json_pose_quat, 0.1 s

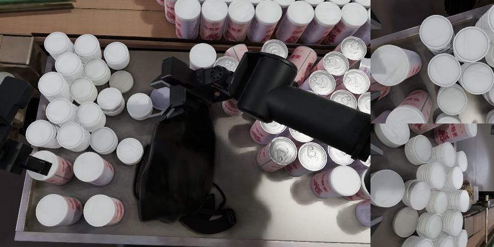R 442 94 64, -2 81 -58, 100 3 0, 79. L 263 335 145, -1 -1 -100, -26 -96 1, 79. Camera 164 3 794, 29 1 -96, 4 -100 0
{"right": {"position": [0.442, 0.094, 0.064], "rotation": [0.328, -0.622, -0.637, -0.317], "gripper": 0.079}, "left": {"position": [0.263, 0.335, 0.145], "rotation": [0.005, 0.991, -0.132, -0.006], "gripper": 0.079}}

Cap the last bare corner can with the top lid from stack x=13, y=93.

{"right": {"position": [0.445, 0.074, 0.089], "rotation": [0.324, -0.622, -0.637, -0.320], "gripper": 0.080}, "left": {"position": [0.267, 0.354, 0.162], "rotation": [0.004, 0.991, -0.132, 0.001], "gripper": 0.080}}
